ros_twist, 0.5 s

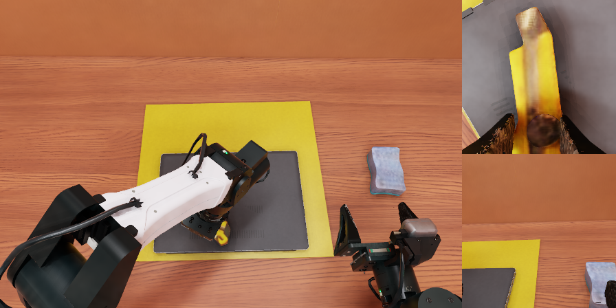R 243 -233 187, 99 9 -8, 8 -99 -8, 96. L 273 70 49, 6 27 -96, 91 -40 -6, 34. Camera 52 1 753, 47 1 -88, 1 -100 -1

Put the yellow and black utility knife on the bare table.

right_twist: {linear: {x: 0.000, y: 0.000, z: 0.000}, angular: {x: 0.00, y: 0.00, z: 0.00}}
right_gripper: {position: 0.096}
left_twist: {linear: {x: 0.001, y: 0.000, z: -0.001}, angular: {x: 0.00, y: 0.00, z: 0.00}}
left_gripper: {position: 0.024}
